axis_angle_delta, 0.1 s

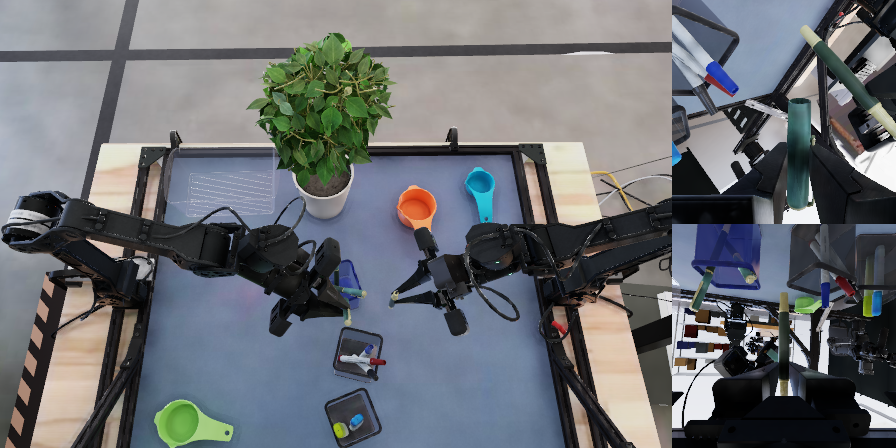R -64 -88 224, -24 89 -39, -96 -28 -6, 11. L -84 12 229, -30 -83 -47, 51 -56 65, 11. Camera -295 29 1035, 41 -1 -91, -1 -100 1

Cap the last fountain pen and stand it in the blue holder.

right position: 0.2 0.1 0.2; rotation: 0.91 -0.29 0.29 0.7; gripper: 0.0
left position: 1.0 -1.9 3.6; rotation: -0.24 0.90 0.37 20.8; gripper: 0.0
